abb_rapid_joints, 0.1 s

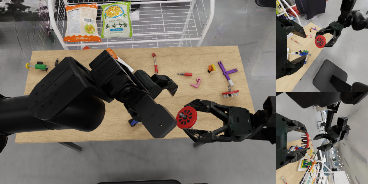R joints 38 -62 -14 -128 -58 4 52, 308 -124 285, 18 98 -8, 97 -19 -17, 66. L joints -64 33 -63 -133 -10 37 -84, 345 -65 293, 6 -46 -89, -56 72 -41, 77. Camera 157 10 846, 38 -2 -92, -3 -100 0
T_ROB_R: MoveAbsJ [38.1,-61.6,-14.5,-128.0,-58.1,4.1,52.2], vmax, fine, tool0;
T_ROB_R: g_MoveTo 65.7;
T_ROB_L: MoveAbsJ [-64.3,33.2,-63.4,-132.9,-10.3,36.8,-83.8], vmax, fine, tool0;
T_ROB_L: g_MoveTo 76.7;

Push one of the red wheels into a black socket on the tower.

T_ROB_R: MoveAbsJ [46.4,-61.3,-19.6,-134.2,-58.5,8.2,46.4], vmax, fine, tool0;
T_ROB_R: g_MoveTo 24.8;
T_ROB_L: MoveAbsJ [-68.0,32.2,-62.9,-121.5,-6.8,27.7,-88.3], vmax, fine, tool0;
